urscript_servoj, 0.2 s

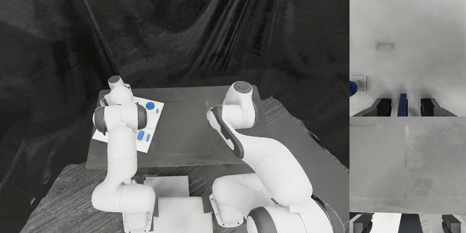R joints 1 -39 0 -158 1 120 46, 334 -243 317, 2 1 -100, -1 -100 -1, 78. L joints -6 49 16 -97 -22 143 -5, 657 347 19, 0 -1 -100, 95 -31 0, 32. Camera -95 38 1197, 47 -3 -88, -7 -100 -1
servoj([0.0128, -0.6742, 0.0029, -2.7512, 0.0173, 2.0932, 0.8015]) # right
rq_move(1) # right
servoj([-0.1115, 0.8575, 0.2858, -1.6936, -0.3762, 2.4942, -0.0898]) # left
rq_move(151) # left

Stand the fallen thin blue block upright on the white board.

rq_move(0) # right
servoj([-0.1180, 0.8442, 0.2916, -1.7081, -0.3711, 2.4913, -0.0941]) # left
rq_move(149) # left
